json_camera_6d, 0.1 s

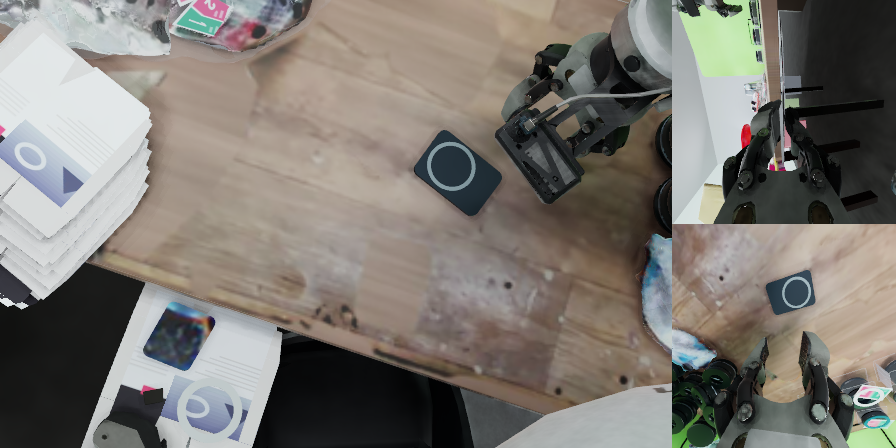R 178 -83 822, -39 32 86, -60 -80 3, 43. L -173 182 814, 51 -77 37, -20 32 93, 1. Camera 834, 15 -14 -98
{"right": {"position": [0.178, -0.083, 0.822], "rotation": [-0.698, 0.504, -0.508, -0.599, -0.800, 0.030], "gripper": 0.043}, "left": {"position": [-0.173, 0.182, 0.814], "rotation": [0.837, 0.547, -0.007, -0.200, 0.317, 0.927], "gripper": 0.001}}

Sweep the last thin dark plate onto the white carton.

{"right": {"position": [0.172, -0.074, 0.857], "rotation": [-0.700, 0.499, -0.511, -0.597, -0.802, 0.036], "gripper": 0.044}, "left": {"position": [-0.172, 0.176, 0.817], "rotation": [0.837, 0.548, -0.003, -0.199, 0.310, 0.930], "gripper": 0.000}}
